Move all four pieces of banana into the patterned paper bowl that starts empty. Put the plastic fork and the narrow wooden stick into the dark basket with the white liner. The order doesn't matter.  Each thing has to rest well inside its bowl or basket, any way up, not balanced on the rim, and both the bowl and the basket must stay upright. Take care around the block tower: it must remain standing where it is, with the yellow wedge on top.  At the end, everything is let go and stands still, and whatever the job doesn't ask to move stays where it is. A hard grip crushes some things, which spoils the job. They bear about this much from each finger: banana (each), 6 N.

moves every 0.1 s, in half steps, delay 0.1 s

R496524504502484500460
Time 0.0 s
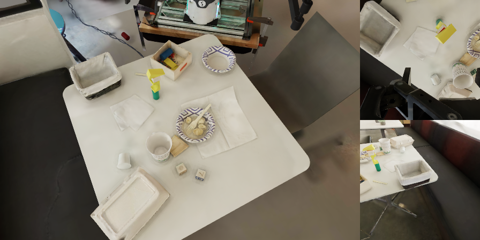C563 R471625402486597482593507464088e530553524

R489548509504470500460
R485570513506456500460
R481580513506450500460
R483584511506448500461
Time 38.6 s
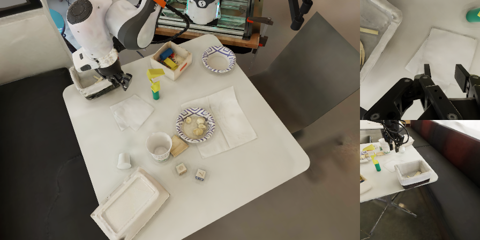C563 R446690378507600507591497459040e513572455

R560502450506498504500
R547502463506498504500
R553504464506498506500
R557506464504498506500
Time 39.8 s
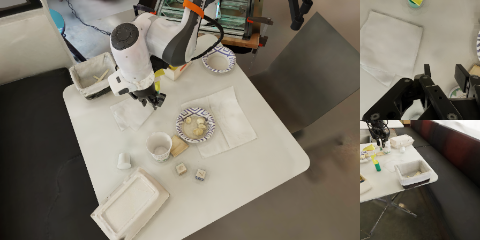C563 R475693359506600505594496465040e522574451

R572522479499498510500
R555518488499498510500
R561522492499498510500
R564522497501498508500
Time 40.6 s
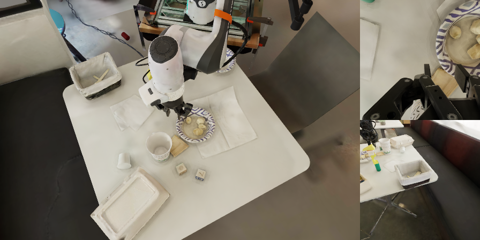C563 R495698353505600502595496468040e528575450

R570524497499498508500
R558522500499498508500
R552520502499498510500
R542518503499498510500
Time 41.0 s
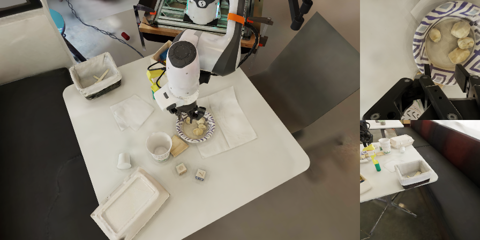C563 R507701350504600501595496470040e532576450

R536514503501498508500
R532514504501500508500
R524512504501500508500
R518510503499500508500
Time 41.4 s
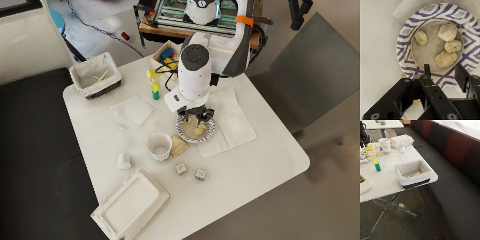C563 R512702350504600501596497471040e534576449

R516510503499500508500
R514508505499500508500
R516510505501500508500
R516510505501500508500
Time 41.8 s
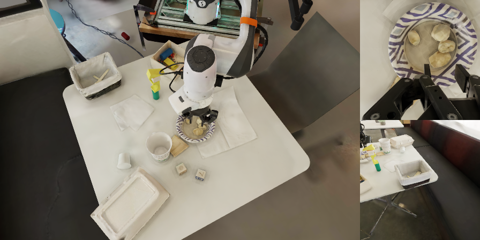C563 R515703349503600500596497471040e535577449

R510508507501500508500
R504506506501500508500
R500504506502500506500
R498504506502500506500
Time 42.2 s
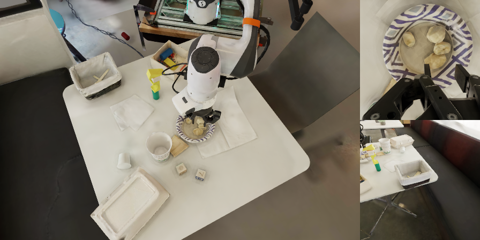C563 R517704349503600500596497472040e535577449

R498504506502500506500
R498504506502500506500
R498504506
R500502506
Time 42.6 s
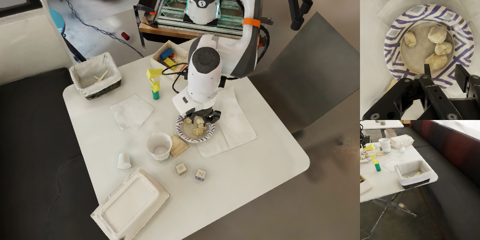C563 R517704349502600501596499472040e535577449

R500502504
R500500504
hold
hold
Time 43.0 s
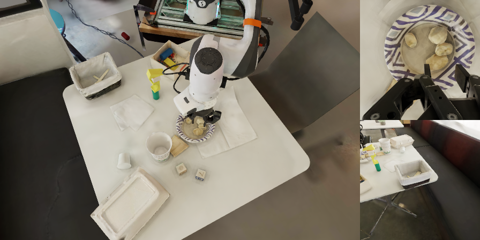C563 R517704349500600501596500472040e536577449

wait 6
R515520515500492500500
R528538524500484500500
R532540526500482500500
R525546520500484500500
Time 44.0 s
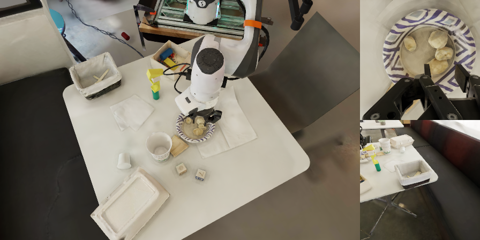C563 R518707351500600501597500474040e536577449

R513548509498488500500
R504546502498490498500
R500544498500492498500
R500542494500494498500
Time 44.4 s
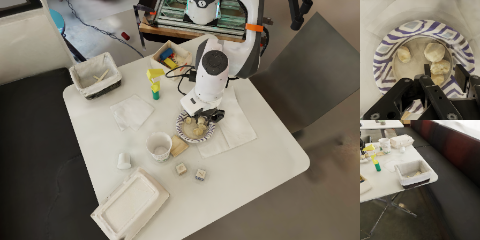C563 R521713354499600501598502479040e538578448

R501530492
R497526490
R495522490
R493522491
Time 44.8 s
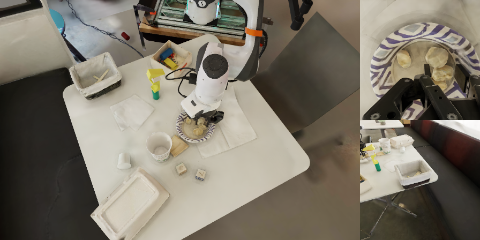C563 R520716354498600501598502480040e538580447

R491524491500498494500
R491526491500498494500
R491526491498498494500
R495522488498498494500
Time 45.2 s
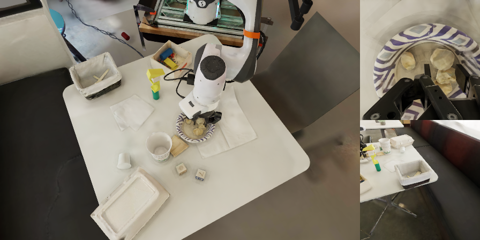C563 R519718355498600501598503480040e537580446

R501518488498498494500
R503514488498498494500
R505512488498498494500
R505512488498498494500
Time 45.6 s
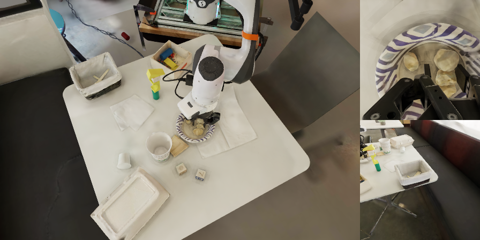C563 R518719355497600501598503480040e537581446

R505512488500498494500
R503510490
R503508488
R503504490
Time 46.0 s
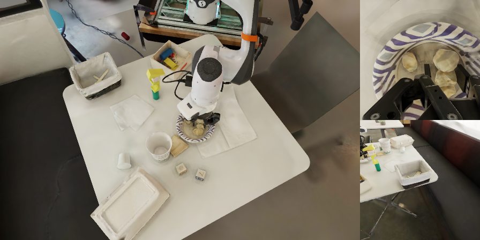C563 R518720354499600501598501481040e536582445

R502502494
hold
R502498502
R502496504
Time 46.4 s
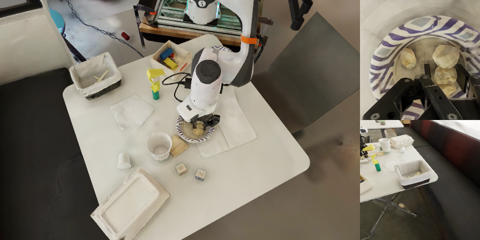C563 R518721353500600500598500481040e536583444

R502496506
R500498504
R500498504
R500498504
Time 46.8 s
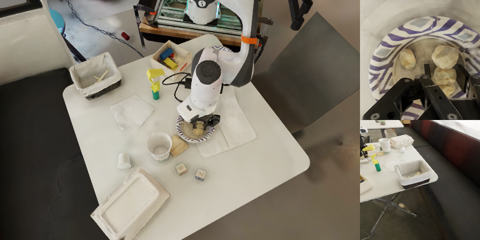C563 R519721353500600501598500481040e536583444

R500496502
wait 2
R500496502500500500482
R500496502500500500482
R500496502500500500484
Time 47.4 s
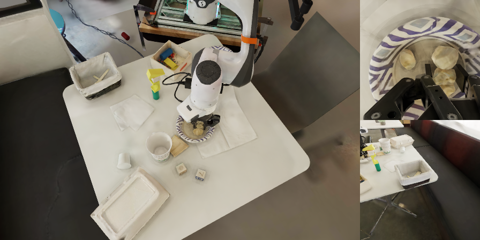C563 R519721353500600501598500481033e536583444

R500496502500500500494
hold
hold
hold
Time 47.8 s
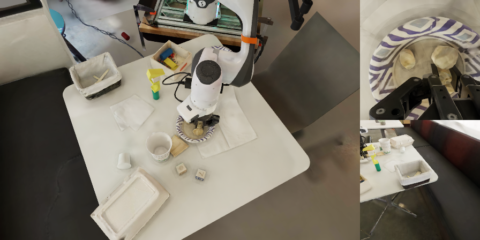C563 R519720353500600501598500481022e536583444

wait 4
R498480504
R498458504
R498426502
R500402504
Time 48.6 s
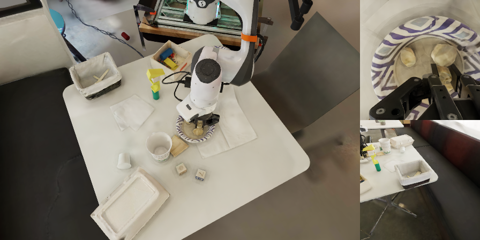C563 R519718353501600501598499480022e536581445

R500420506
R501450510
R499482512
R499504512502500506500
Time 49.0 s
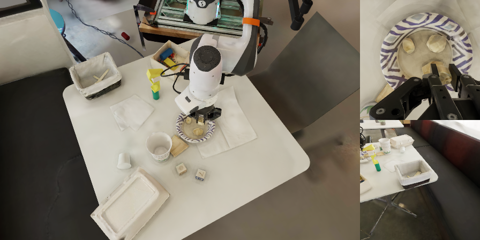C563 R519705352503600500598497481022e535576450

R497510510501500508500
R496508506499500508500
R498504500500500506500
R498502496
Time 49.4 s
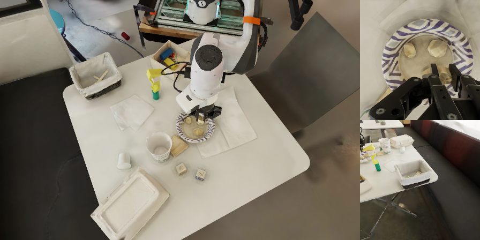C563 R519706354502600502598499481022e535575451

R496500494
R494500494
R496502496
hold
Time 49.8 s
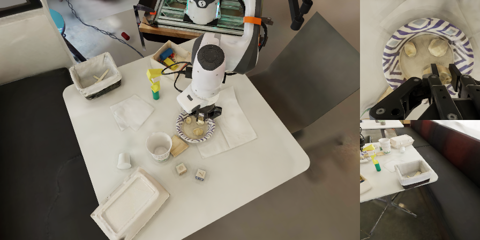C563 R519706354500600501598500481022e535575451

hold
hold
R506484523500508500500
R513466547500518500500
R521468574500524500500
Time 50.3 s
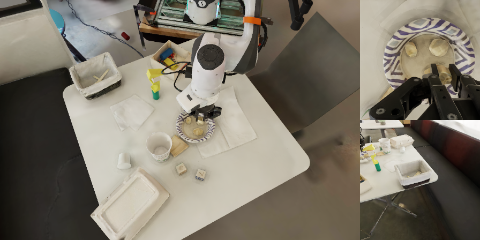C563 R518706355499600501597501478022e536574452

R527470596500524498500
R530478608498524498500
R521484590498518498500
R521488592498520498500
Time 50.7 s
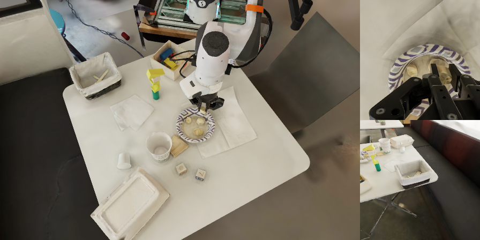C563 R522704367499600501594501466022e536568459

R521490592498522498500
R523492600500524498500
R520488582500518498500
R520488584498518498500
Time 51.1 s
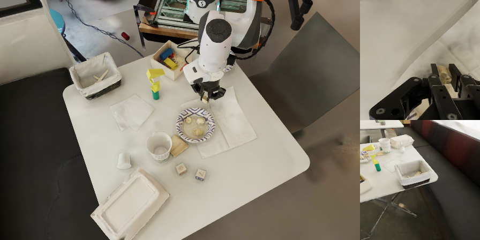C563 R525706379499600502590502456022e536563466

R520486586498522498500
R523488596498524496500
R520488578498518496500
R520486580498518496500
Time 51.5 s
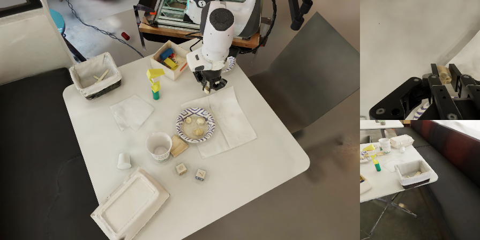C563 R527706389499600502585502448022e535560472

R520486584498522498500
R523488594498524498500
R521488576496520496500
R522488578496520496500
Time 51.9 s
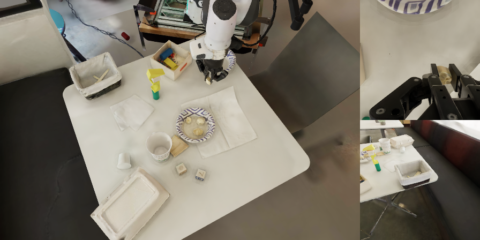C563 R529707401498600502580502440022e532557479

R522488582496522496500
R523488590498524496500
R519486572498520496500
R521494572496520496500
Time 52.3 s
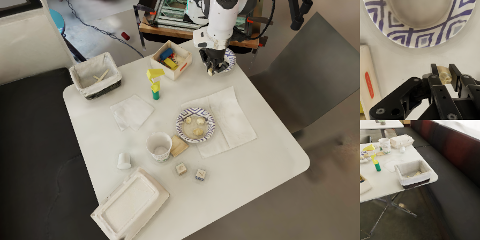C563 R532708413498600502573502432022e529554485

R521502574496522496500
R522510580498524496500
R519508564498520496500
R513516543498514498500
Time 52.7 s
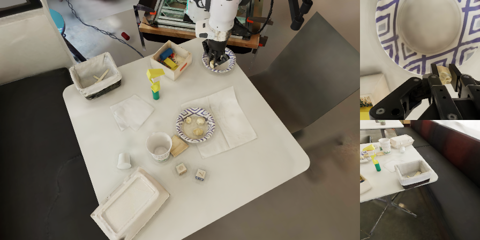C563 R535710424499600501566502424022e526553490

R506522525498510498500
R503528516498508498500
R501532510500508500500
R502532506
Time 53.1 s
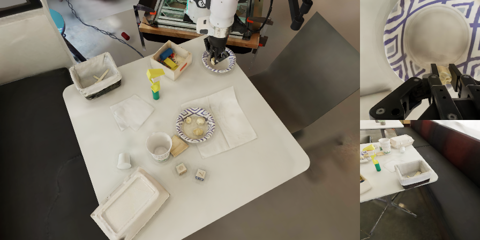C563 R537713430501600500561500421022e527553490

R500526502
R498524498
R498522494
R498522494
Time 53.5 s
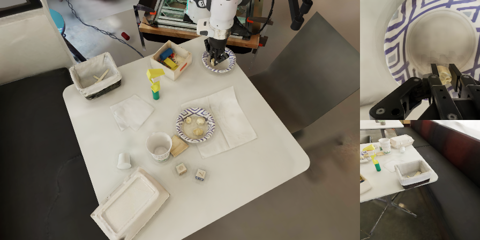C563 R537716431500600500560500420022e530554486

R499524492
R497522492
R495516490
R491510485
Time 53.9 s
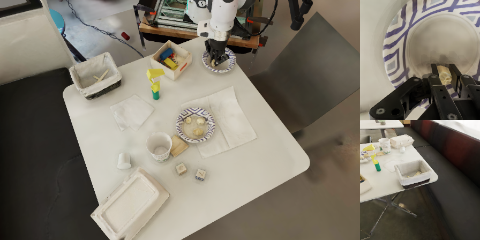C563 R538719432500600500560500420022e533555483

R491504483500500500514
R491502483500500498514
R493502483500500498511
R493502485
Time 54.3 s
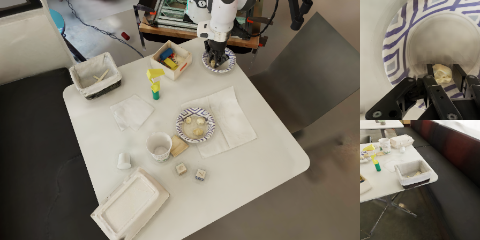C563 R537720432500600500560500420034e534556481

R497502492
hold
hold
R504500504
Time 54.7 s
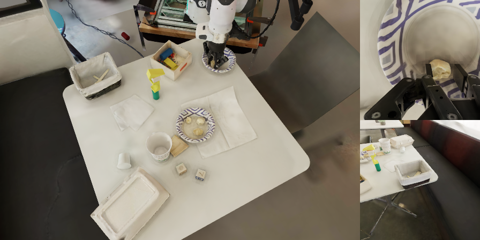C563 R537720430500600500560500420036e534556480

hold
hold
hold
hold
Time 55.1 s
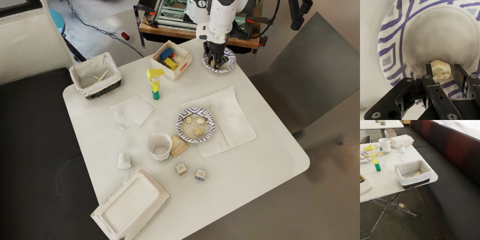C563 R537720430500600501561500420036e535556480

hold
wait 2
R499468492
R497438486
R490418451498496500500
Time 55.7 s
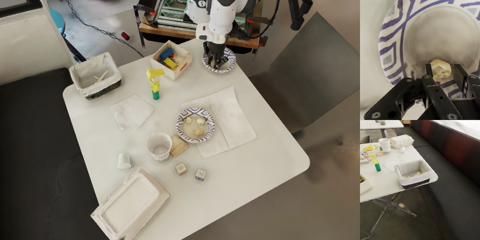C563 R536719430500600502561501421036e533556481

R488408423496494498500
R487428409496492498500
R483452402498490500500
R479474408500488502500
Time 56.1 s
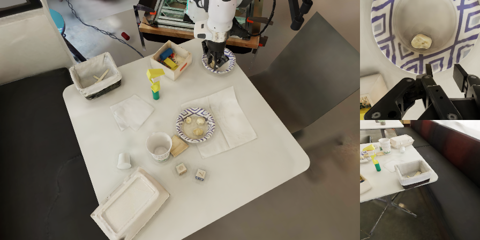C563 R534707417501600500563499423036e527553489

R477490408502488502500
R475498406502488504500
R471502404502490504500
R469504401502490506500
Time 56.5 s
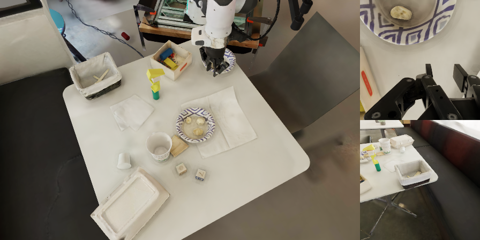C563 R532703405503600499567498426036e528554486

R465504399502490506500
R467504401504490504500
R469504399504488504500
R471504398502488504500
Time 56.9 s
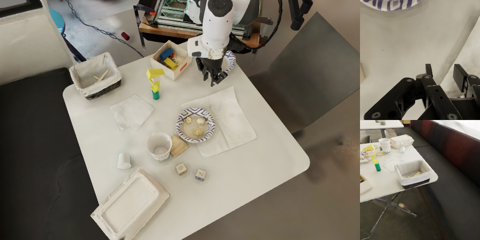C563 R528701392502600499570498429036e532557478

R473506398502490504500
R473506398502490504500
R473508400502490504500
R475508408502490504500
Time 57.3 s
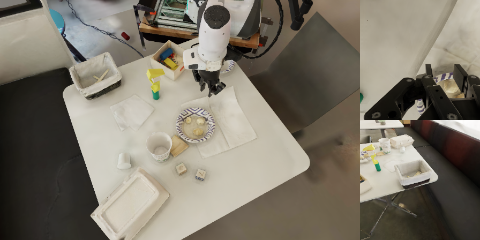C563 R524699376502600499575498433036e534561470

R479512426504492504500
R483522437504494504500
R486528447502494502500
R487532453502494502500
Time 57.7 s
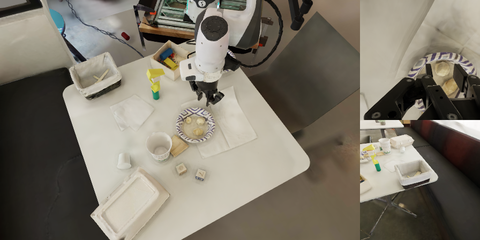C563 R522698367502600500577499436036e535565463

R489532461
R491528465
R492526469
R492524471502498502500
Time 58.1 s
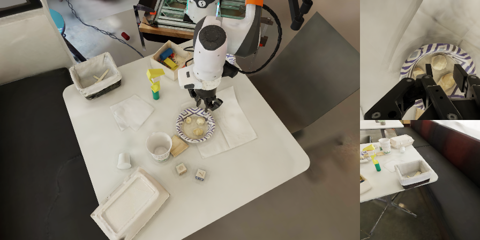C563 R520700363501600500578499437036e536568459

R492524473500496502500
R492524475
R493522479
R495518486
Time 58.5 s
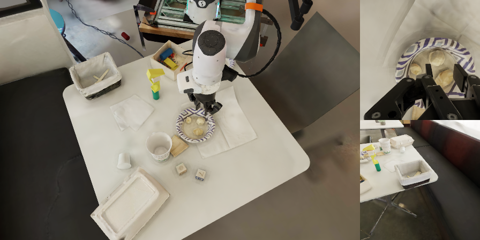C563 R520702360502600500579499438036e536570457

R497516490
R497514492
R496514494
R496514494
R496514496
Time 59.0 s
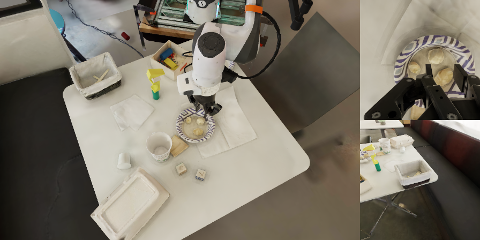C563 R520703359501600500579499439036e536571456

R496510496
R498506496
R498502496
hold
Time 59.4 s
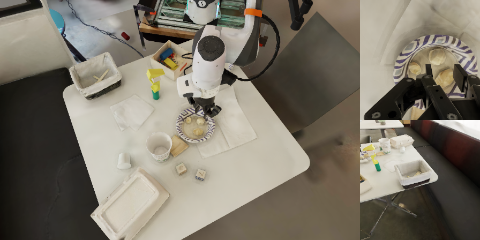C563 R519704359501600501579500439036e536572455

hold
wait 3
R500524502500502502500
R500544502500506502500
R500556502500506500500
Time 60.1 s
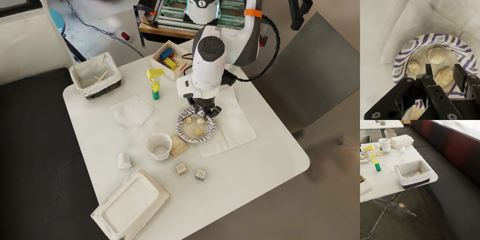C563 R519705358501600500579500439036e536572454

R500560502500508500500
R498554502500506500500
R500544500
R500534498
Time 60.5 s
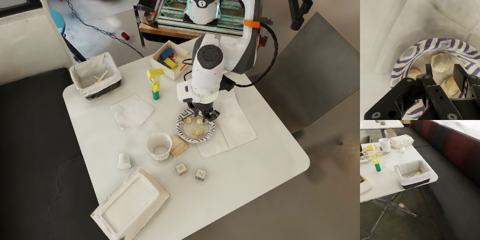C563 R519713359500600501578500437036e537575451

R502526496
R500516494
R500516494
R500516496
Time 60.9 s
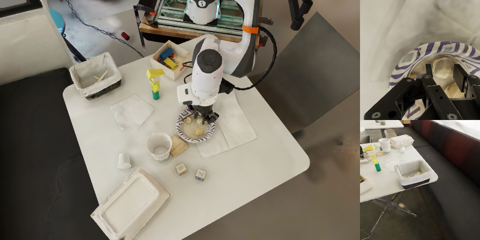C563 R519717359500600501577500437036e537577449

R500520496
R500520496
R500514496
R500510496
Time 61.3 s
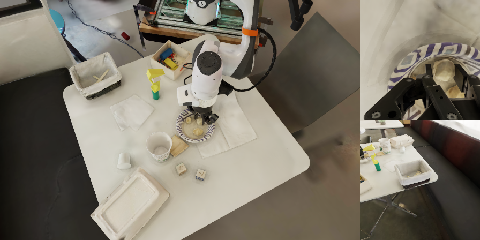C563 R519719359500600501577500436036e537579448

R500504496
R502502496
R502502496
R502502496
hold
